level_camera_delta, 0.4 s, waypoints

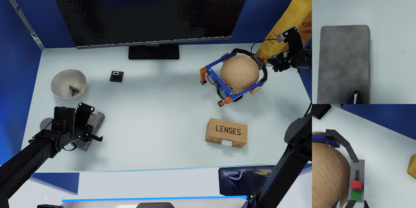R 422 658 529, -42 71 57, 85 8 52, 26. L -252 813 317, 18 86 47, 93 1 -37, 0. Camera 864, 0 89 46, 100 0 0

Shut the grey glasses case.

R500500500500501500501 L499504500499499500500
